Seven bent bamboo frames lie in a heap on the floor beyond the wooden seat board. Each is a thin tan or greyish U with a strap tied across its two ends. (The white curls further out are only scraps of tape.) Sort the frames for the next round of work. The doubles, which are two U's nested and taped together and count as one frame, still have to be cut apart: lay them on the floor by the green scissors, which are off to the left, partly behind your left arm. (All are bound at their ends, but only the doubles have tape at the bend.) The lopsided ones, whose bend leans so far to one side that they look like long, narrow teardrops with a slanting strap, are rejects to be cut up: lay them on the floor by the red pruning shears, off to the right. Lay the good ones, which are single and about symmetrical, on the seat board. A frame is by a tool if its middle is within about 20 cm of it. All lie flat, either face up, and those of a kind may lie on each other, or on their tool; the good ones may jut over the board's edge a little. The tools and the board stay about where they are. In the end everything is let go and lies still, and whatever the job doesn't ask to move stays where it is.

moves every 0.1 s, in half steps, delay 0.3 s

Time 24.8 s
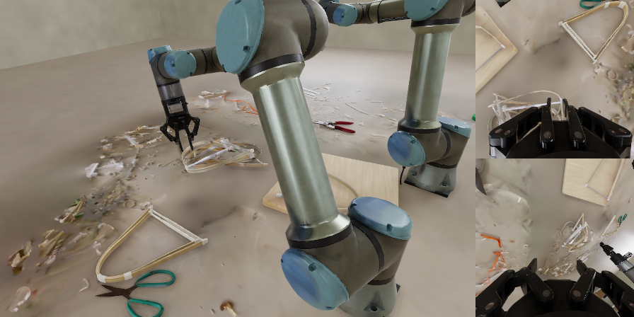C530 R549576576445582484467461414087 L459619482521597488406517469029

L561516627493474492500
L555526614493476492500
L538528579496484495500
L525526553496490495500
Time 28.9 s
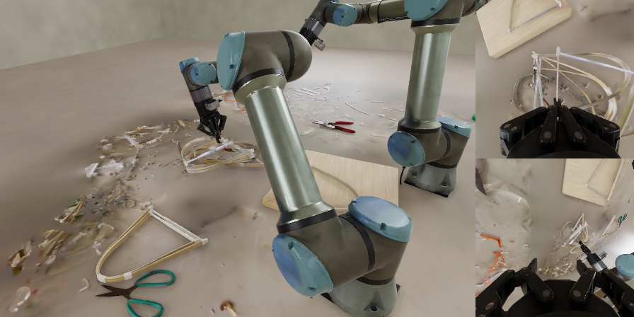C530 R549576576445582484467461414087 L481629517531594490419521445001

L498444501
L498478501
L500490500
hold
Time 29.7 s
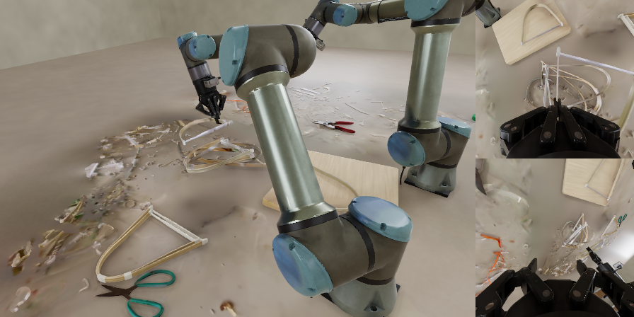C530 R549576576445582484467461414087 L481612517531594490419521445001

L522504489500492503499
L554508471498480507499
L578512458498470510499
L606514441496458511499
L617516437498452513499
L626518431496450514499
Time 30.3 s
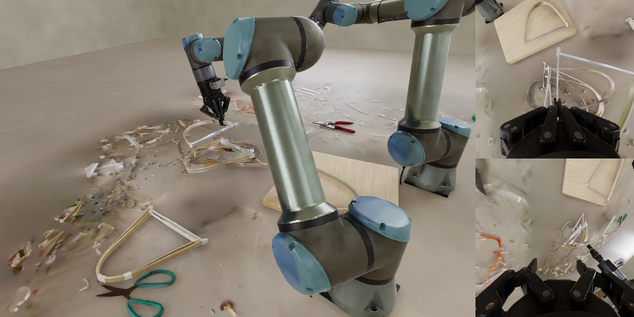C530 R549576576445582484467461414087 L489614513529595492425517436001

L626518431496450514499
L625520430496450514499
L626520431496448514499
L626520431495450515499
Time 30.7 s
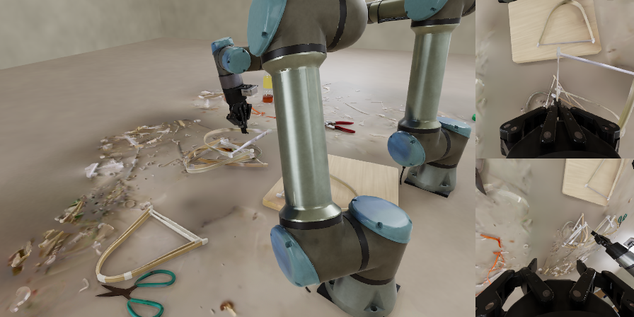C530 R549576576445582484467461414087 L512618500522597498447510416001

L626520431495450515499
L625520430496450514499
L623520431496448514499
L625522433496450514499
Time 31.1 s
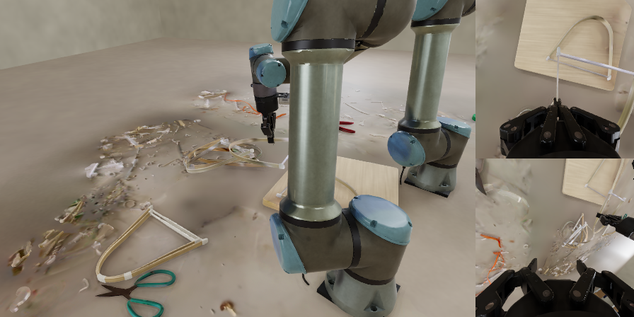C530 R549576576445582484467461414087 L535621487513599501477504403001

L625524433496450514499
L598550445496460511499
L572572461498470507499
L532576482498488504499
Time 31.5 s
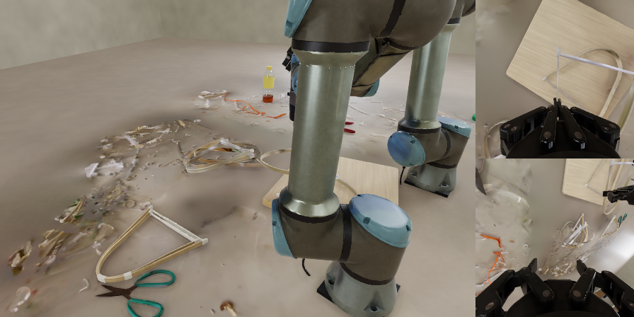C530 R549576576445582484467461414087 L559625474504600501509501400001

L513562491
L499544498
L499534498
L500518500
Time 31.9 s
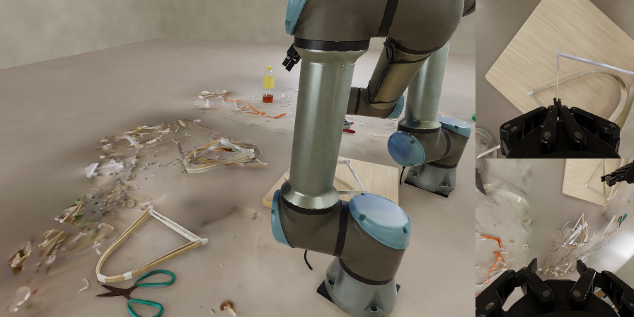C530 R549576576445582484467461414087 L568637470500600501522501402001

L500508500
hold
hold
L500502500500500500527
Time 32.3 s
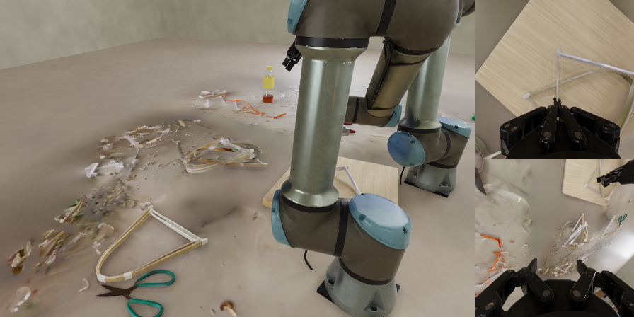C530 R549576576445582484467461414087 L568641469500600501522501402001

L500500500500500500527
L500500500500500500526
L499500498500500500514
hold
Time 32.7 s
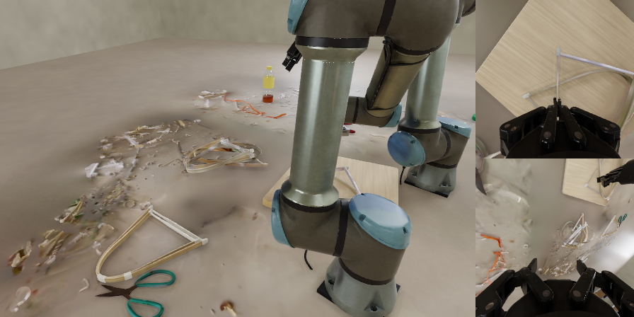C530 R549576576445582484467461414087 L568641469500600501522501402014

hold
hold
L500484500
L500470500
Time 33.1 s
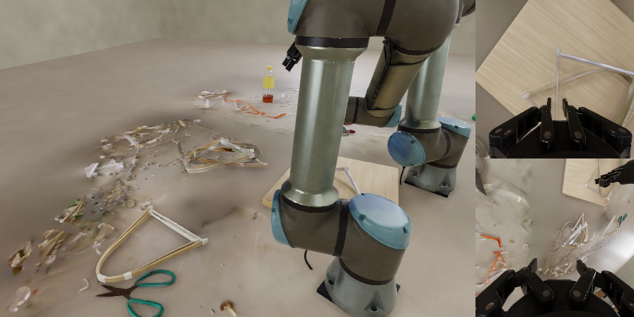C530 R549576576445582484467461414087 L568641469500600500521500402028

L491430502
L483400505500498500500
L433402511497492497500
L390428514498488494500
L353464518496484493500
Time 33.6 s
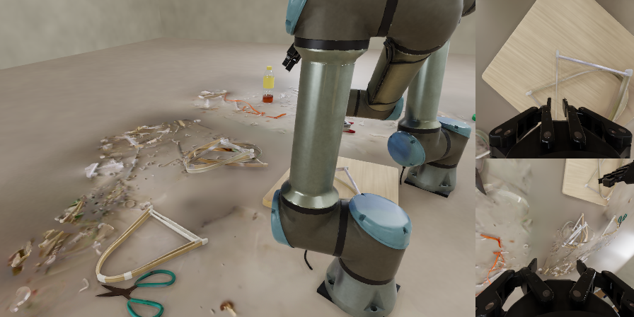C530 R549576576445582484467461414087 L566630469500600500522500402028

L350480518496484493500
L344492520493484492500
L346490519493486492500
L344492520493486492500
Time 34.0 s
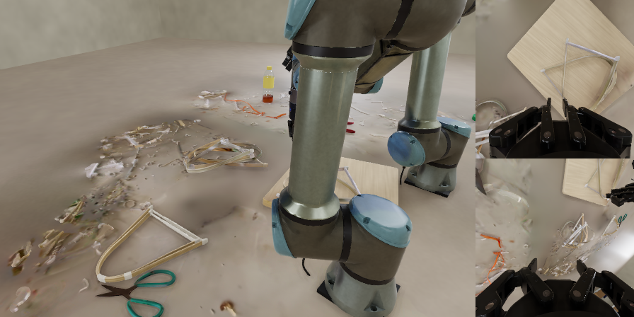C530 R549576576445582484467461414087 L543621472504600498530497405028

L346494519496484493500
L344502520496484493500
L347506520495484491500
L359516518493486492500
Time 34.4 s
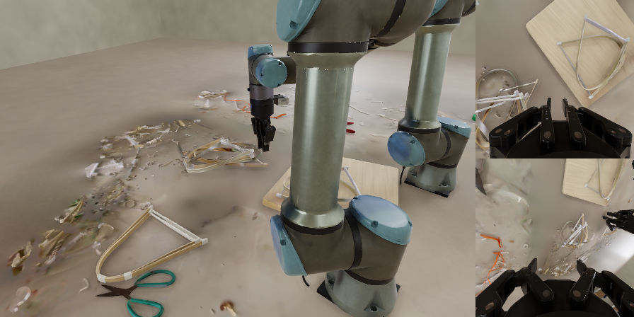C530 R549576576445582484467461414087 L514619476509600495539492408028

L374524515495486494500
L413526510496490495500
L443522508499494496500
L479512503
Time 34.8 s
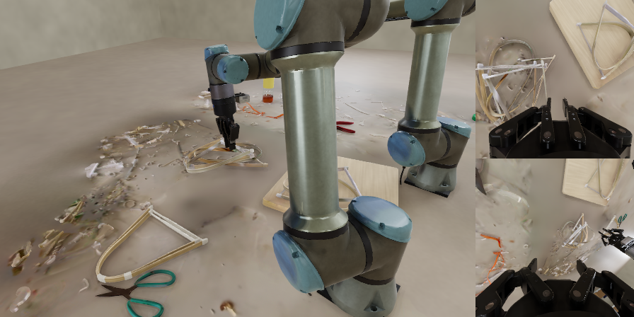C530 R549576576445582484467461414087 L488621479514599493547488413028

L490506501
hold
hold
L503512500
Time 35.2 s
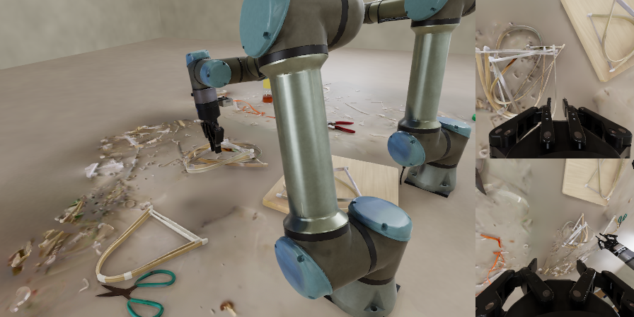C530 R549576576445582484467461414087 L481624480516599493549486414028

L504524499
L510548496
L513564497500498500500
L513564497
L510552496
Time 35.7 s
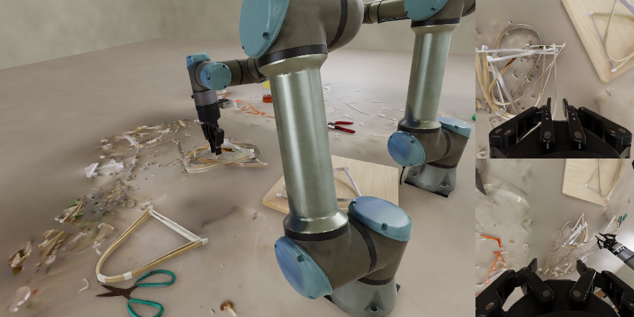C530 R549576576445582484467461414087 L481628480515599493549487414028

L506536498
L506530498
L503516500
L503508500
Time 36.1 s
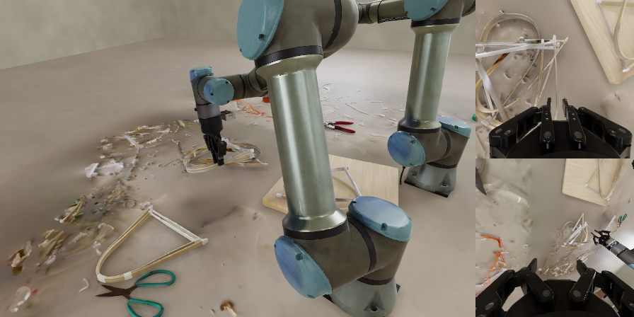C530 R549576576445582484467461414087 L483638479515599494550487414028

hold
hold
hold
L500500500500500500472
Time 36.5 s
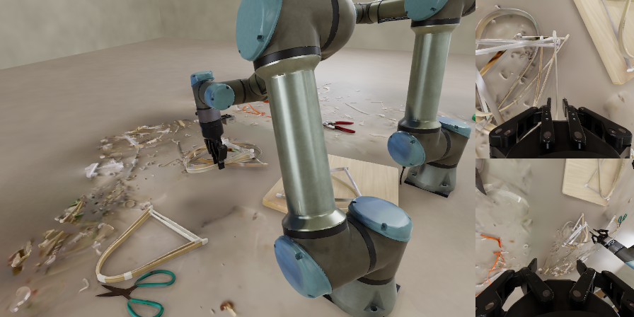C530 R549576576445582484467461414087 L483640479515599494550487414028

L500500500500500500472
L500500500500500500474
L500500500500500500489
hold
hold
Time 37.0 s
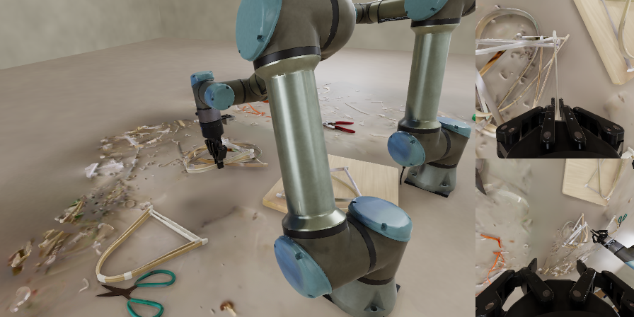C530 R549576576445582484467461414087 L483640479516599493550486414002

hold
L500484500
L500466500
L500432500
L500410500
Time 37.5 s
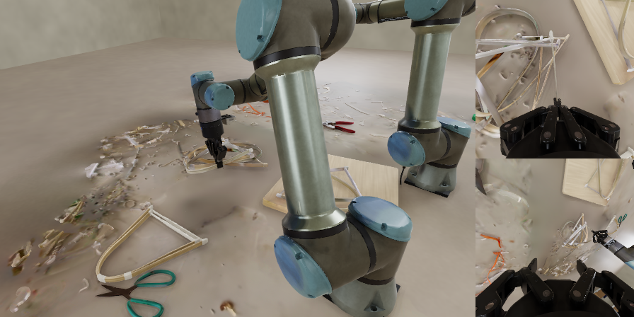C530 R549576576445582484467461414087 L483639479516599493550486414001

L500416500
L500438500
L498468501
L498484501
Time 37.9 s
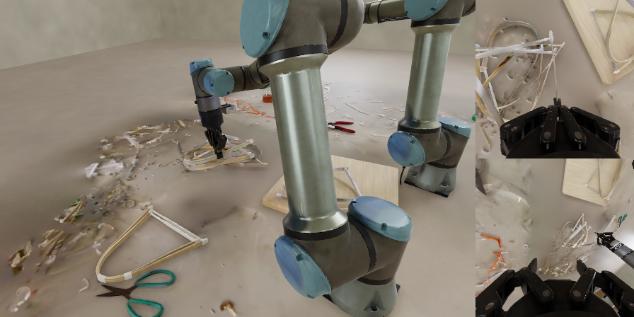C530 R549576576445582484467461414087 L483626479516599493550486414001

hold
hold
hold
L514498498501510502499
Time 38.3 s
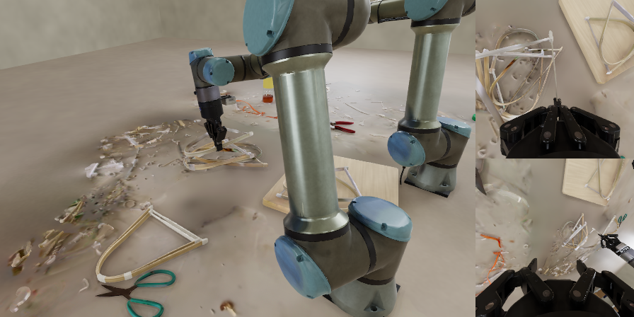C530 R549576576445582484467461414087 L483622479516599493550486414001

L529498496501522502499
L561500491504548502499
L583500488505566503499
L602498485507578505499
L602498485507580505499
L603498484505582503499
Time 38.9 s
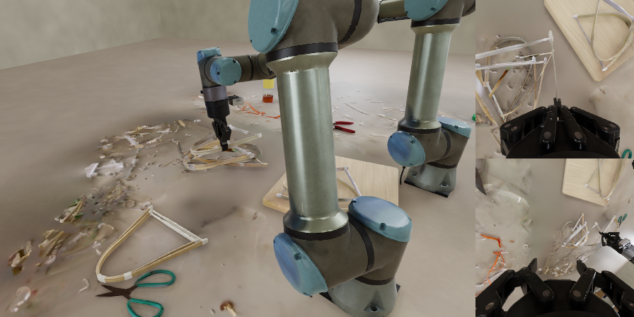C530 R549576576445582484467461414087 L493622478513599492526489404001

L602498485505582503499
L602498485505582503499
L602500485507580502499
L604500485507582502499
